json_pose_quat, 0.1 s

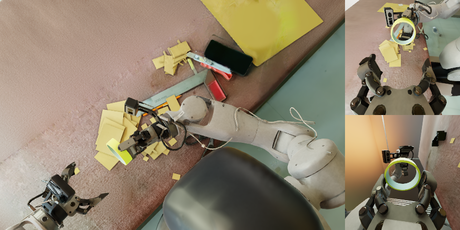R 360 81 167, 18 97 17, -1 17 -99, 90. L 353 187 168, 14 -93 -34, -99 -16 3, 111. Camera 194 25 1173, 15 -12 -98, -64 -77 0
{"right": {"position": [0.360, 0.081, 0.167], "rotation": [0.762, -0.641, 0.070, -0.053], "gripper": 0.090}, "left": {"position": [0.353, 0.187, 0.168], "rotation": [0.382, 0.627, -0.525, 0.430], "gripper": 0.111}}

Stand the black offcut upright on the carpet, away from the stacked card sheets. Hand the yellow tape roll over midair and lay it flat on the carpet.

{"right": {"gripper": 0.072}, "left": {"position": [0.355, 0.139, 0.172], "rotation": [0.424, 0.577, -0.521, 0.465], "gripper": 0.112}}
